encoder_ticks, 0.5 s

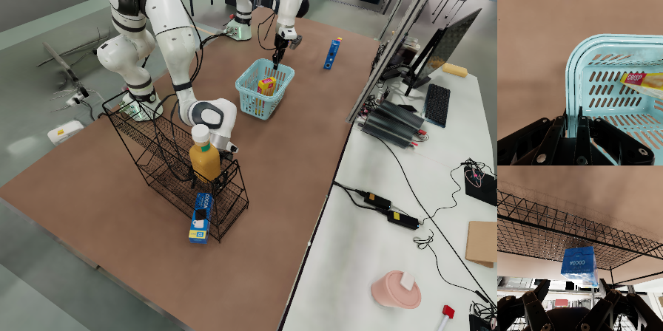R joints -2 26 -17 -122 -80 144 -49, 560 -828 91, 14 -76 -63, 98 20 -4, 87. L joints -24 33 -28 -93 15 126 -55, 483 16 164, 0 -9 -100, 2 -100 9, 19. Camera 860 -1146 865, -22 54 -81, 88 47 7
2028,2345,1856,662,1136,3681,1496,87,1778,2423,1734,989,2215,3484,1417,19

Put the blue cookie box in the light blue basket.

1993,2430,1847,731,1122,3735,1525,47,1778,2423,1734,989,2215,3484,1417,0
